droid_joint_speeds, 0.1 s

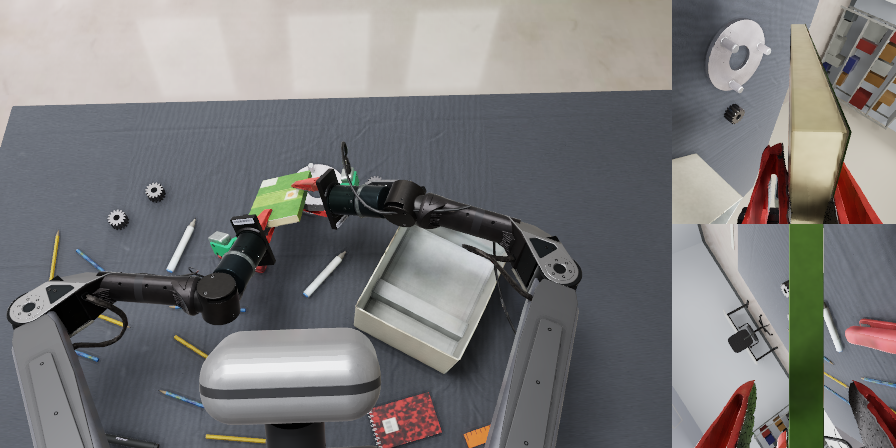R joints 28 150 -86 -10 -23 110, 561 1 209, 36 80 -48, -53 -25 -81, 51. L joints -25 149 -50 -100 -81 -18, 511 63 222, 84 -29 -46, 54 25 81, 15. Camera 27 -46 1208, 43 -2 -90, -5 -100 0

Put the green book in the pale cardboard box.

[-0.01, 0.04, -0.04, 0.00, 0.01, -0.01, 0.45, 0.00, 0.00, 0.00, 0.00, 0.00, 0.00, 1.00]
